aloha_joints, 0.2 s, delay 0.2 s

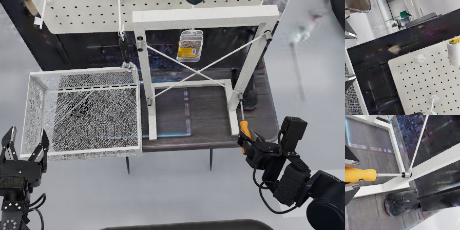R joints -3 -62 48 -116 -81 -4 -32, 410 -218 145, 76 23 -61, 1 -94 -34, 28. L joints 35 66 -16 -121 23 -16 47, 390 327 280, 100 2 -1, 1 -94 -34, 54. Camera 137 0 925, 41 -1 -91, -3 -100 0
[0.613, 1.150, -0.277, -2.105, 0.399, -0.275, 0.814, 0.51, -0.047, -1.077, 0.846, -2.018, -1.413, -0.073, -0.556, 0.27]

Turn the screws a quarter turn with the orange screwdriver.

[0.613, 1.150, -0.277, -2.105, 0.399, -0.275, 0.814, 0.52, -0.054, -1.073, 0.844, -2.011, -1.416, -0.069, -0.551, 0.00]
